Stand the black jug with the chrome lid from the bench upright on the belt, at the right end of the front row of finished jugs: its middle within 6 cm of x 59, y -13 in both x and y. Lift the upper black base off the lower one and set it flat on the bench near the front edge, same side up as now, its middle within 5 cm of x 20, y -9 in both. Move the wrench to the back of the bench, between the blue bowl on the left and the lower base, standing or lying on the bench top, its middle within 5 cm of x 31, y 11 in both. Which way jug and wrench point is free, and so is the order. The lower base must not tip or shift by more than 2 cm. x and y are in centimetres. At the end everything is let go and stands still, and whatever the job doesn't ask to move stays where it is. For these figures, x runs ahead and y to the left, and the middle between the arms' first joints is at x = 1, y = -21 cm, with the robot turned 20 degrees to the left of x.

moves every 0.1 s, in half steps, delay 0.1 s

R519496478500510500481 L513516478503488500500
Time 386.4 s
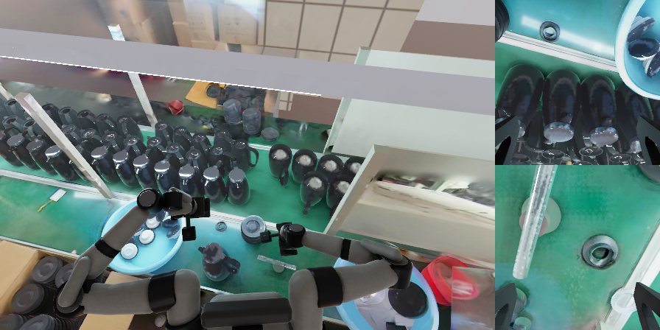C552 R536761341499600498493502600089e596674293 L446707352495596527401498489089e391668275

R538496454500520500481 L528532457504476499500
R544498449499524498489 L526538451501476502500
R547498450500524497500 L520522457505472504500
R545494446502524499500e502448446 L531508462515472504500
R544496449499522498500e498448447 L536512461514476502500e534458455
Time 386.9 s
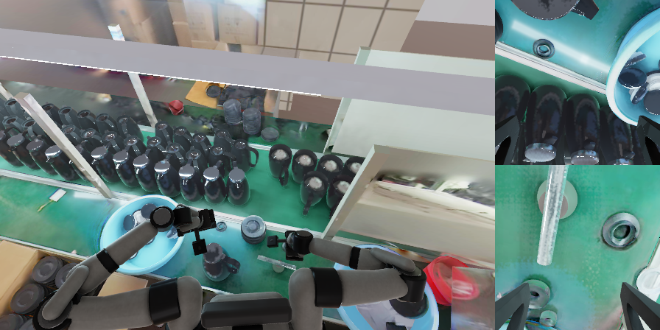C552 R544760331499600499509501600069e598668284 L450717342489596524405497470089e396654265

R544490462502520499500 L536518461514474502500e534466462
R545488466506522498500 L537522462514474502500
R542496449500522500500 L534520469511480502500
R520496473501512502500 L522504489508490501500
R505494496 L516512498506496501500
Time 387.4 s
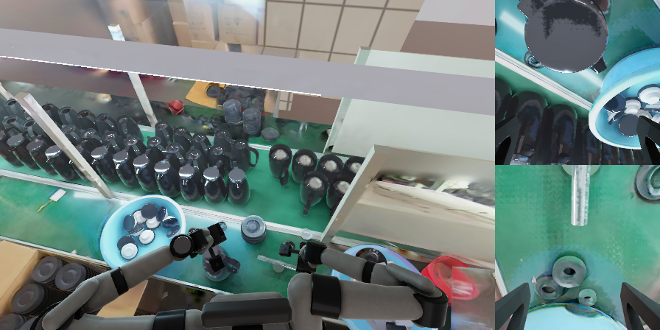C552 R555759320501600499527500596069e597658271 L457724331483595526414498449089e402648258

R495500496 L510526497504496499500
R492502493 L511534492502498499500e514490515
R492502496 L508524497503498500500e515486514
R492502496 L505514504
R495502496e488488501 L507514500502498499500
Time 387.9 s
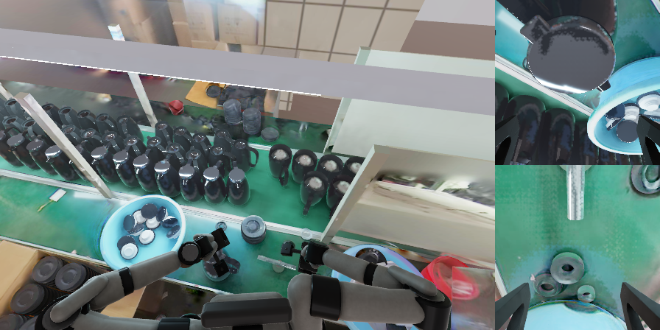C552 R556758320501600500528499596069e597657269 L459730329481594528415499447089e404646260

R498502497e488486501 L506516498502496499500
R503492518 L504512499e516484508
R500492520506498498500 L505512496e519480506
R504506495 L502504503
R504506495 L504506505
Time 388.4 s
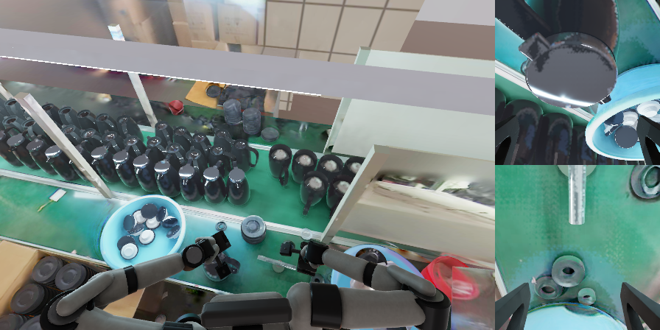C552 R554758320500600501527499596069e596656269 L460733328481594528416499446089e407644262

R506502498 L502512499
Re490488503 L503508500e512488506
Re491490502 L501504502e512488503
R499496508
R499496508
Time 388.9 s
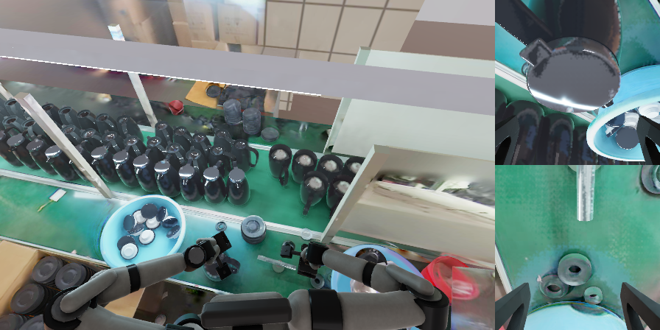C552 R555759319500600500528500596069e595654269 L460735328481594528416499446089e408643263

R501504492
R501504492
hold
hold
hold
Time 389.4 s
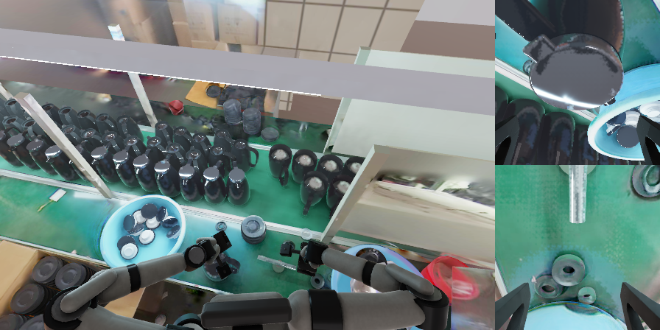C552 R555758320501600501527499596069e595654270 L460734328481594528416500446089e408642264

hold
hold
hold
L502518499
L502532499
L503534498
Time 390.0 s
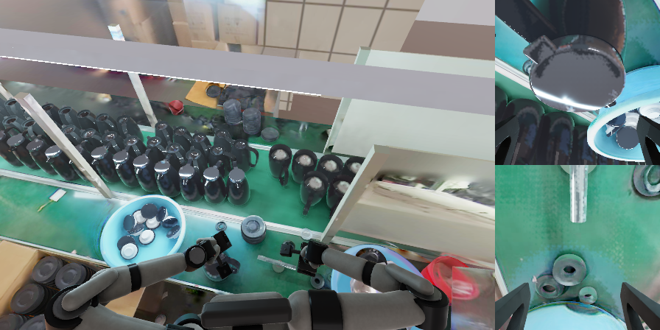C552 R555758320501600500528500596069e595654270 L460736328481594528417500445089e409642265

L503526498
L503522500
L503518500e510496520
L503514500e510494517
L502512499501500502500
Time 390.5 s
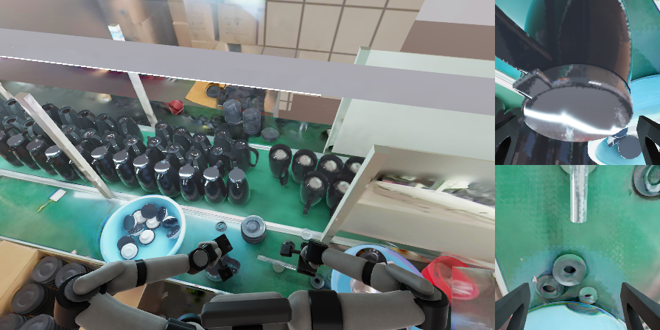C552 R555758320501600500528500596069e595654270 L461742328481594528416500445089e409643271

L501510502
L502512499
L503512500
L500508500
hold
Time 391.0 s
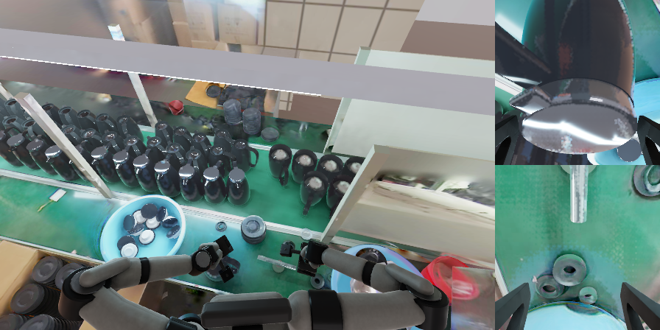C552 R555758320501600500528500596069e595654270 L461745328481594528417500444089e411643274

hold
hold
L501500502502500499460
L500500500500500500460
L502500499500500500460
